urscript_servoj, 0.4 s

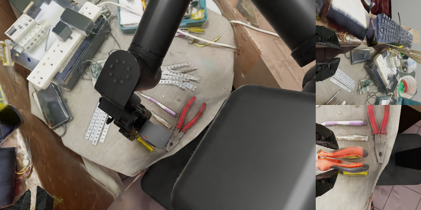R joints -95 -22 117 -117 3 4 65, 261 3 57, -13 -1 -99, -1 100 -1, 46. L joints -85 121 -87 -151 88 33 1, 347 279 242, 67 -38 -64, -50 -87 0, 22. Camera 172 29 779, 12 -16 -98, -81 -59 0
servoj([-1.6530, -0.3834, 2.0402, -2.0403, 0.0576, 0.0639, 1.1314]) # right
rq_move(130) # right
servoj([-1.4785, 2.1069, -1.5187, -2.6362, 1.5326, 0.5714, 0.0203]) # left
rq_move(196) # left

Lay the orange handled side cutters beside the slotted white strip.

servoj([-1.5033, -0.1164, 1.9179, -1.7876, 0.0501, 0.1272, 1.2074]) # right
rq_move(255) # right
